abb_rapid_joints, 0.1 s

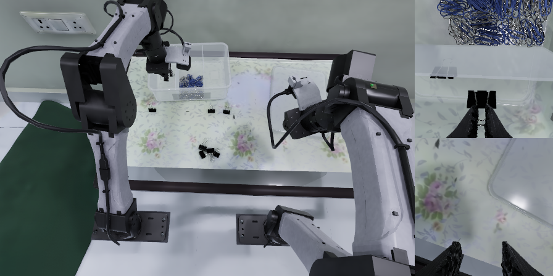R joints -13 71 61 -63 -10 -31, 256 -225 162, 32 11 -94, 34 -94 0, 34. L joints -6 134 122 -72 2 80, 474 143 79, 8 -5 -100, -100 -5 -8, 9. Camera 6 -13 662, 38 1 -93, 3 -100 0
T_ROB_R: MoveAbsJ [-12.5,70.7,61.1,-63.2,-10.3,-31.2], vmax, fine, tool0;
T_ROB_R: g_MoveTo 34.2;
T_ROB_L: MoveAbsJ [-6.3,134.2,121.8,-72.4,2.0,80.3], vmax, fine, tool0;
T_ROB_L: g_MoveTo 8.7;

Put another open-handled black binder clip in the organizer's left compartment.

T_ROB_R: g_MoveTo 34.4;
T_ROB_L: MoveAbsJ [-5.8,137.3,119.0,-66.0,3.9,79.6], vmax, fine, tool0;
T_ROB_L: g_MoveTo 3.4;
